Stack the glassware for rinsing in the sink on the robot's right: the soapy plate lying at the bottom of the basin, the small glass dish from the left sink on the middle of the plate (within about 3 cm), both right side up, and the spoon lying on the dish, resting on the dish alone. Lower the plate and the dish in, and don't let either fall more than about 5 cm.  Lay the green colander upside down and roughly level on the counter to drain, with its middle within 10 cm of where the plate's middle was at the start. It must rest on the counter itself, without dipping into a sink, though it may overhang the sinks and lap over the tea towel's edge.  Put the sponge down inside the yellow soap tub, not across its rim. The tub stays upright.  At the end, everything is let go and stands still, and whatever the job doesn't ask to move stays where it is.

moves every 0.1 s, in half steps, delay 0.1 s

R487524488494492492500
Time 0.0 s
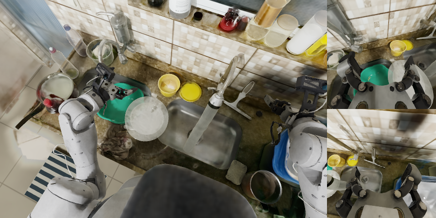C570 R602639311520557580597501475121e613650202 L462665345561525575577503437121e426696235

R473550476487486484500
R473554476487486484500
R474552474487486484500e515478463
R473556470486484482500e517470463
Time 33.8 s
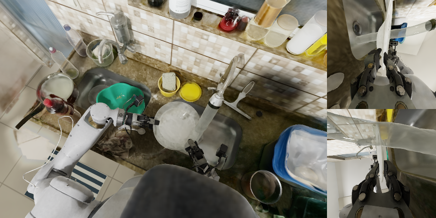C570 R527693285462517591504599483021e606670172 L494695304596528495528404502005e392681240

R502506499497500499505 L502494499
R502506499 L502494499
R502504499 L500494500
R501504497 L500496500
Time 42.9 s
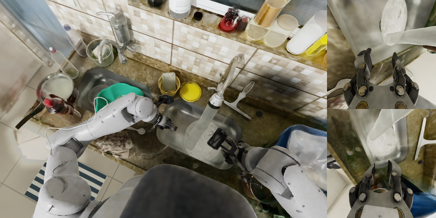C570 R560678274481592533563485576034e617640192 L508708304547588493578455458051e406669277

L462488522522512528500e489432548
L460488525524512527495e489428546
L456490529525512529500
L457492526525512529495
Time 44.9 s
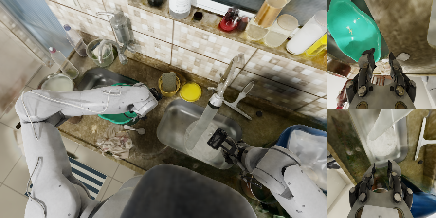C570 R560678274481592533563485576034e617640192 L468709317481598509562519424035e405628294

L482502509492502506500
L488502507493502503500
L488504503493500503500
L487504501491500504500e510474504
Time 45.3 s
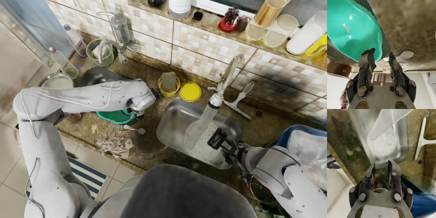C570 R560678274481592533563485576034e617640192 L465710318479598502561515422035e406624294

L487506499490500502500e513468505
L493498509
L499498507
L503498503
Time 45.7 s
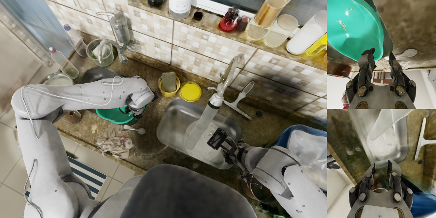C570 R560678274481592533563485576034e617640192 L462711318477597497561512421035e407621295

L505498502
L505498502
L503498501
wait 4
L499514503489496494500
L496528506479494485500
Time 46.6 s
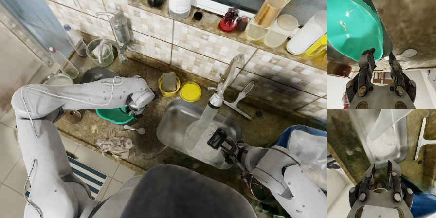C570 R560678274481592533563485576034e617640192 L463711318478598496561510421035e407621295

L489536509479492487495
L487538505483492490495e503506501
L489540500489494494500e508500503
L486536502
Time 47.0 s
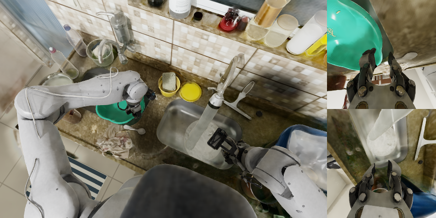C570 R560678274481592533563485576034e617640192 L461719319488598481565493424031e407624295

L489530500
L493518499
L495516498
L497516499e508492503
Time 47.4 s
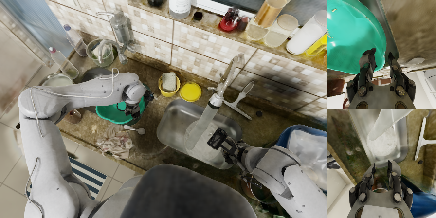C570 R560678274481592533563485576034e617640192 L460723319488597481565493424031e408624295

L495518498e510492504
L494514502
L494514502
L496516500
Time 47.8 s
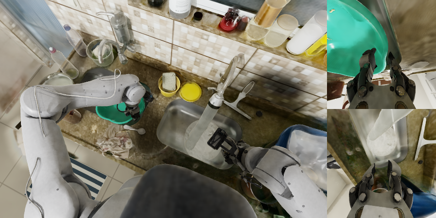C570 R560678274481592533563485576034e617640192 L459726319489598481565493424031e409624295

L495512498
L497506499500502500470
L499502498500502500470
L499502498500500500482
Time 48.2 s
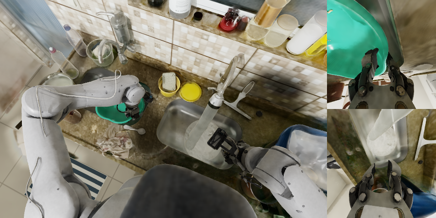C570 R560678274481592533563485576034e617640192 L459727319488598481565493424019e409625296

L499502498500500500482
L499502498500500500482e505494502
hold
hold
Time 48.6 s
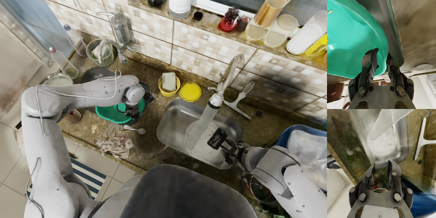C570 R560678274481592533563485576034e617640192 L459727319489598482565493424019e409624296

hold
hold
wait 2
L502464504511502500490
L502426510522504500490
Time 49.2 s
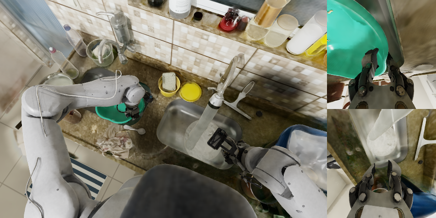C570 R560678274481592533563485576034e617640192 L459727319488598483564495424018e408623295

L505402517525506498484
L507402517527506498488
L505398511521504498492
L506392508512502497493
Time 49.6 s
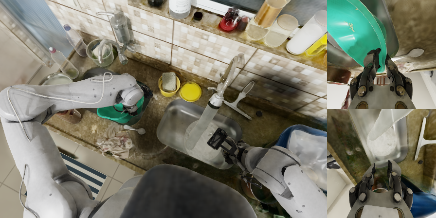C570 R560678274481592533563485576034e617640192 L459707320487599501561508421008e401614290

L505390511512502497493
L506390508514502498494
L522396495514502498494
L539402484514502497494
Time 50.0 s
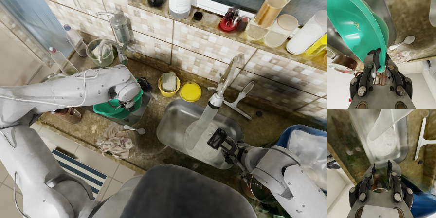C570 R560678274481592533563485576034e617640192 L460689320487599507560513421008e397608287

L552434474510502498494e525448498
L561466469506502498494e542448507
L557480466504502500494
L535486481
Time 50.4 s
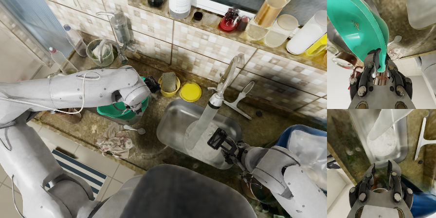C570 R560678274481592533563485576034e617640192 L471678313488599511560516422008e403599287

L539492480
L552496470504500498494e547462504
L561496460e561456505
L534492482505502502494
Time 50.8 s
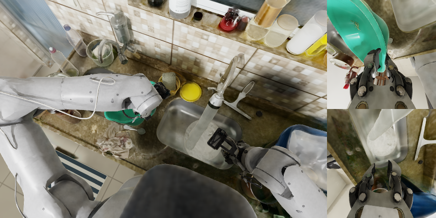C570 R560678274481592533563485576034e617640192 L479678307489599512560516422008e410595289

L537494480
L552496470504500498494
L564496461e564470502
L540496477e545468493
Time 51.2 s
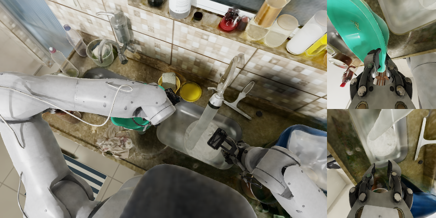C570 R560678274481592533563485576034e617640192 L488678301488598513559517422008e419591290

L536494483506502500494
L550496475506500500494
L564496461
L541496479
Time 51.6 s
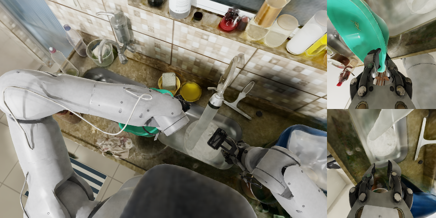C570 R560678274481592533563485576034e617640192 L497678295488598515559519422008e430588290

L533518484e541490494
L537540480504498498494e554500500
L521554489
L507560497
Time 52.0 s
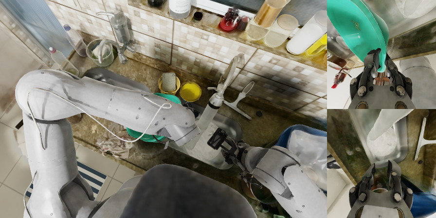C570 R560678274481592533563485576034e617640192 L505685290489598517559520422008e439589291

L499542503
L498534501
L502534504e516506502
L499536503e519504499
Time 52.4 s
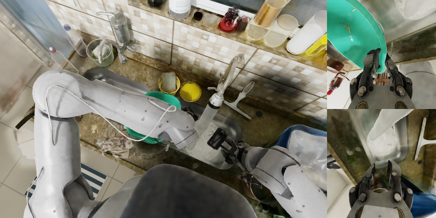C570 R560678274481592533563485576034e617640192 L505692290489598516559520422009e442593293

L497528503
L499516503
L499514503
L499514503e513492495
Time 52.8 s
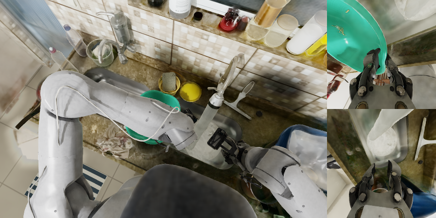C570 R560678274481592533563485576034e617640192 L505697290489598516559520422010e445594293

L499516503e515490494
L498514505
L498514505
L499516503
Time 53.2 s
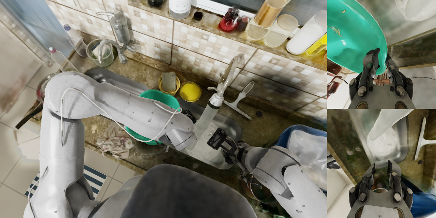C570 R560678274481592533563485576034e617640192 L505700290489598517559520422012e447593293

L498512501e514490492
L498506501500500500522e511486491
L497500503501500502521
L500498504503500501517
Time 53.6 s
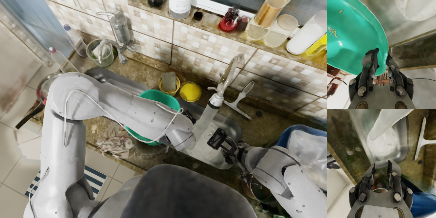C570 R560678274481592533563485576034e617640192 L505702289489598516559519422023e448593292

L502496504
L502496506
L502496504
hold
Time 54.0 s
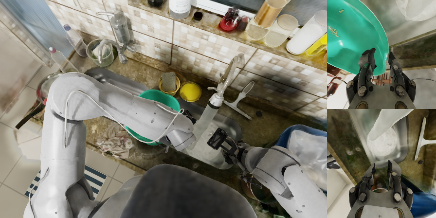C570 R560678274481592533563485576034e617640192 L505702290488598517559520422034e449592292

hold
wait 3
L503470497
L505442491
L510428492
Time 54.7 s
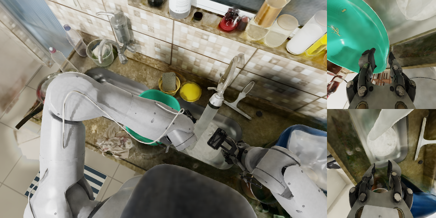C570 R560678274481592533563485576034e617640192 L505698289488598517559521422034e448590291

R483504505503490497500e501474508 L485442511499498498500
R466506507506478493500e501472519 L462454529502496499500
R466504507506476489500 L455464532503494501500e457464479
R464506506507478491500 L452478535503494501500e460474482
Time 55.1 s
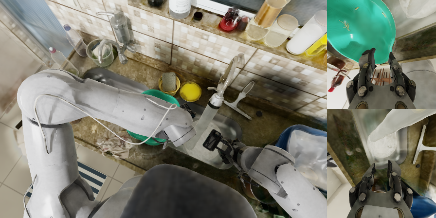C570 R557679275481592534555482581034e617637194 L501687292488598517560521423034e441583287

R461506505506478493500 L445490544503492501500
R461508505506476493500e496480523 L438498545501492502500
R474506504505484496500e500474515 L459500527
R478502505504486494500 L459500526501496502500
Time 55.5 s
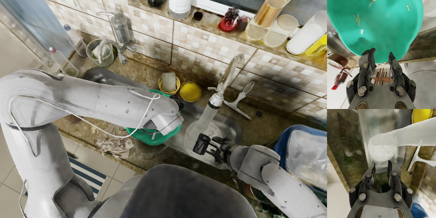C570 R549681276480591535541475588034e616635199 L490685301486597518564522426034e431580285

R471504508506480493500 L447500535501494502500
R460506508506476493500 L439498542503492501500
R473506502504484494500e495482519 L459498527
R473506502505484496500e495478519 L459500527501496502500
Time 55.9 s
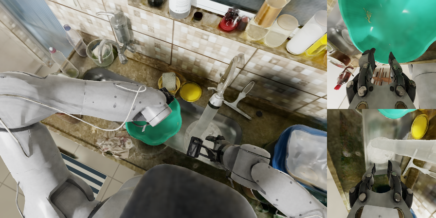C570 R544682277479591536529471591034e615634203 L481685307485597519565524428034e425580284

R471504508506480493500 L448500536501494502500
R464506506505478491500 L440498544501492502500
R474504504504486494500 L460498529501494502500e465514499
R474504504505484496500 L459500527501494502500e464518502
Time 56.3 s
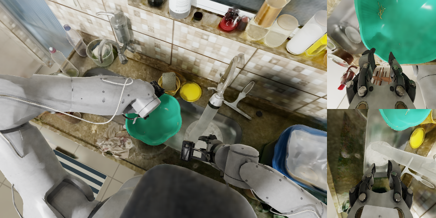C570 R539683278479591536516467593034e614632207 L472685314483597519567526431034e419580282

R468506507506480493500 L451504533500494500500
R461510505506478493500e487488531 L439504542503492501500
R471508503503484497500e491484521 L460502529503494501500
R476504505504484494500 L461506527501494502500
